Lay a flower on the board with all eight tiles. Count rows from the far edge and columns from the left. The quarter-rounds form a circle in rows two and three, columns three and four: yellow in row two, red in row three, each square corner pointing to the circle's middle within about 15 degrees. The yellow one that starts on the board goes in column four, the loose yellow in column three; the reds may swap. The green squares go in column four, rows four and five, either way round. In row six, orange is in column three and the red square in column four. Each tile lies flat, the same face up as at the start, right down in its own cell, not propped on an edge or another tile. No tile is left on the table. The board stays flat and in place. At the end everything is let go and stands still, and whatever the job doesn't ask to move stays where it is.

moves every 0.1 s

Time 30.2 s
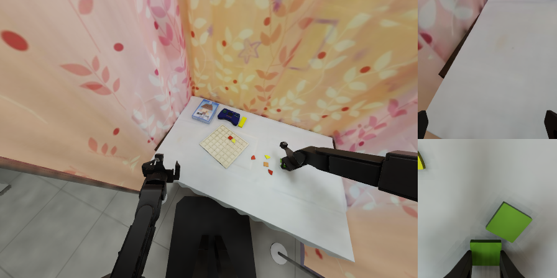C559 R604660298500600501595500531023e632551260 L450632297490555583599517501099e439598181

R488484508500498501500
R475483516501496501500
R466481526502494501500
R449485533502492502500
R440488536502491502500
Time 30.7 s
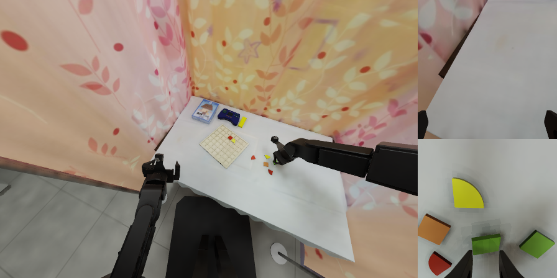C559 R590655306500600499593500538020e628552266 L450632297490555583599517501099e439598181

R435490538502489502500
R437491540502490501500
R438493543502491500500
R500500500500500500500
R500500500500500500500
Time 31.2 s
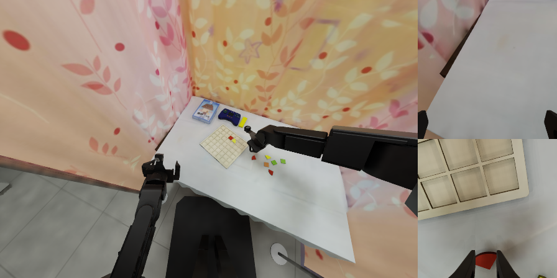C559 R564652318496600500586504550018e613558281 L450632297490555583599517501099e439598181

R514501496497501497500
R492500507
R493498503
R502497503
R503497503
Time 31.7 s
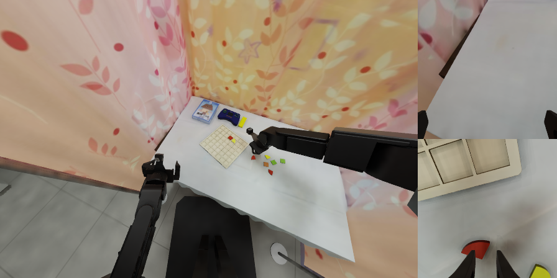C559 R565653317497600498587503550018e614558280 L450632297490555583599517501099e439598181

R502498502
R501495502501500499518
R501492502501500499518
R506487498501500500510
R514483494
